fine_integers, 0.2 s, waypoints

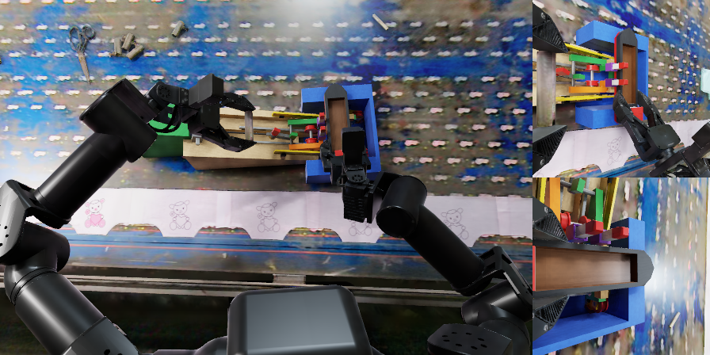R 489 -128 110, 71 3 -70, 6 -100 1, 60. L 493 89 225, 4 -72 -70, -100 -5 0, 81. Camera 153 -7 1102, 24 7 -97, 1 -100 -7
48942,-12782,10955,-28862,-865,-12031,6010,49294,8887,22549,18003,-17117,7640,8073

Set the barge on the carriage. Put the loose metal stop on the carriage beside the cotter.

48904,-12778,10820,-28845,-859,-12036,8614,49285,8866,22535,18004,-17115,7651,6614
